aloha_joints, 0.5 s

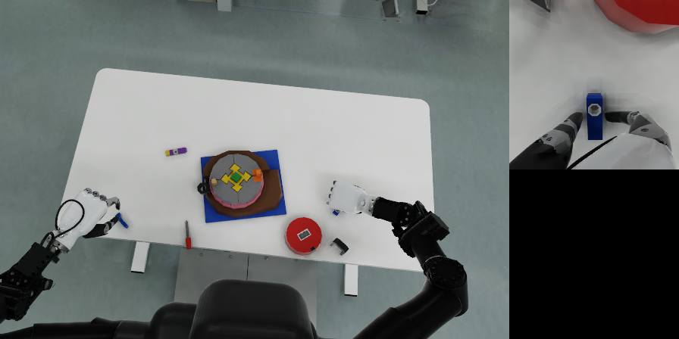R joints 66 -45 -12 60 -125 -29 34, 413 -271 5, 2 -1 -100, 48 88 0, 23, tips 12 128 187, 15 172 205, -4 127 155, -24 136 149, -45 144 144. L joints -34 102 -3 -115 88 44 -18, 296 330 180, 26 -65 -72, 94 -1 34, 16, tips 15 111 199, 12 162 213, 23 124 157, 41 135 149, 59 146 140. Camera 66 -23 1223, 34 1 -94, 9 -100 2
[-0.587, 1.783, -0.053, -2.010, 1.544, 0.774, -0.317, 0.16, 0.015, 0.111, 0.199, 0.012, 0.162, 0.213, 0.023, 0.124, 0.157, 0.041, 0.135, 0.149, 0.059, 0.146, 0.140, 1.152, -0.790, -0.212, 1.054, -2.180, -0.503, 0.601, 0.24, 0.012, 0.128, 0.187, 0.015, 0.172, 0.205, -0.004, 0.127, 0.155, -0.024, 0.136, 0.149, -0.045, 0.144, 0.144]

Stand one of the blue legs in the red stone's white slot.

[-0.587, 1.783, -0.053, -2.010, 1.544, 0.774, -0.317, 0.19, 0.015, 0.111, 0.199, 0.012, 0.162, 0.213, 0.023, 0.124, 0.157, 0.041, 0.135, 0.149, 0.059, 0.146, 0.140, 1.152, -0.793, -0.213, 1.062, -2.182, -0.502, 0.596, 0.00, 0.010, 0.130, 0.186, 0.014, 0.167, 0.205, -0.004, 0.127, 0.155, -0.024, 0.136, 0.149, -0.045, 0.144, 0.144]
